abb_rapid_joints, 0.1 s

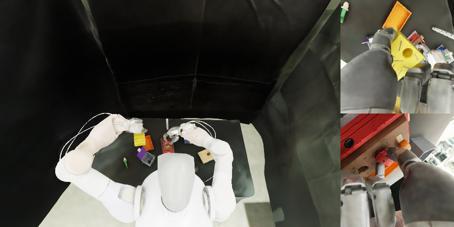R joints 84 -17 -25 55 -78 8 26, 474 37 67, -38 34 -86, -79 -61 11, 18, tips -42 -84 197, -41 -109 196, -22 -78 97, -3 -80 91, 16 -85 80. L joints 159 -46 -75 102 -121 -31 32, 461 231 308, 48 8 -87, 17 -99 0, 64, tips -52 62 198, -52 141 199, -25 78 97, -3 80 93, 15 86 83. Camera -113 10 1352, 56 0 -83, 0 -100 -1
T_ROB_R: MoveAbsJ [83.9,-16.9,-25.2,55.2,-78.0,8.2,25.5], vmax, fine, tool0;
T_ROB_R: g_MoveTo 17.5;
T_ROB_R: Set_thumb [-42.5,-83.7,196.6];
T_ROB_R: Set_index [-41.0,-109.1,196.0];
T_ROB_R: Set_middle [-21.8,-78.3,97.4];
T_ROB_R: Set_ring [-2.6,-79.8,90.8];
T_ROB_R: Set_little [15.7,-85.5,80.3];
T_ROB_L: MoveAbsJ [158.9,-45.6,-75.1,102.5,-120.7,-30.9,32.3], vmax, fine, tool0;
T_ROB_L: g_MoveTo 64.2;
T_ROB_L: Set_thumb [-52.1,61.6,198.5];
T_ROB_L: Set_index [-52.2,141.2,198.8];
T_ROB_L: Set_middle [-24.7,78.4,97.3];
T_ROB_L: Set_ring [-2.9,80.1,93.4];
T_ROB_L: Set_little [15.0,85.5,83.0];

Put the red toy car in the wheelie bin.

T_ROB_R: MoveAbsJ [84.0,-16.9,-25.2,55.4,-78.0,8.3,25.5], vmax, fine, tool0;
T_ROB_R: g_MoveTo 0.0;
T_ROB_R: Set_thumb [-42.5,-83.6,196.7];
T_ROB_L: MoveAbsJ [159.0,-45.6,-75.2,102.5,-120.7,-31.0,32.2], vmax, fine, tool0;
T_ROB_L: g_MoveTo 20.6;
T_ROB_L: Set_index [-52.2,141.1,198.8];
T_ROB_L: Set_ring [-2.8,80.1,93.4];
